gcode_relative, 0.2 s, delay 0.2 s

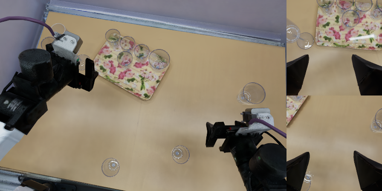R 324 -240 208, 84 17 -52, 20 -98 -1, 83. L 430 214 207, 79 -21 -57, -25 -97 0, 82. Camera 234 -11 757, 24 4 -97, 16 -99 0

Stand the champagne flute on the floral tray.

T2 G91 G1 X3.0 Y26.4 Z13.6 A-0.5 B-2.1 C1.0 S83.4
